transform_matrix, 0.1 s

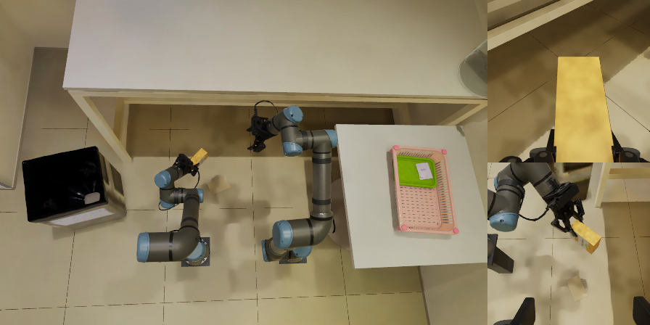R 463 22 925, 0 52 -86, 100 1 0, 88. L 479 289 545, 53 -48 -70, -67 -74 0, 43. Camera -122 195 2373, 31 -10 -95, -3 -100 9
right matrix: -0.007 1.000 -0.003 0.463 0.855 0.007 0.518 0.022 0.518 0.001 -0.855 0.925; gripper: 0.088
left matrix: 0.519 -0.670 0.530 0.479 -0.465 -0.742 -0.483 0.289 0.717 0.004 -0.697 0.545; gripper: 0.043

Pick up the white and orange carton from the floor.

right matrix: -0.006 1.000 -0.003 0.463 0.856 0.007 0.518 0.022 0.518 0.001 -0.856 0.925; gripper: 0.087
left matrix: 0.468 -0.744 0.477 0.477 -0.517 -0.669 -0.535 0.250 0.717 0.004 -0.697 0.602; gripper: 0.003
